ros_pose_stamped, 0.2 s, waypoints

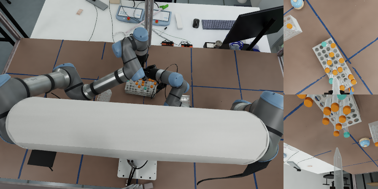R 514 17 321, 49 68 -55, -81 58 -1, 15. L 519 24 351, 0 0 -100, 81 -58 0, 25. Camera -151 -27 1394, 42 3 -91, 7 -100 0
right_pose: {position: {x: 0.5136, y: 0.0168, z: 0.3213}, orientation: {x: -0.403, y: 0.782, z: 0.215, w: 0.424}}
right_gripper: {position: 0.0152}
left_pose: {position: {x: 0.5190, y: 0.0242, z: 0.3514}, orientation: {x: -0.889, y: -0.458, z: -0.001, w: 0.000}}
left_gripper: {position: 0.0250}

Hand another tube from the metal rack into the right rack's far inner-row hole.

right_pose: {position: {x: 0.5136, y: 0.0160, z: 0.3195}, orientation: {x: -0.404, y: 0.783, z: 0.213, w: 0.422}}
right_gripper: {position: 0.0000}
left_pose: {position: {x: 0.5208, y: 0.0259, z: 0.3615}, orientation: {x: -0.889, y: -0.458, z: -0.001, w: 0.001}}
left_gripper: {position: 0.0360}
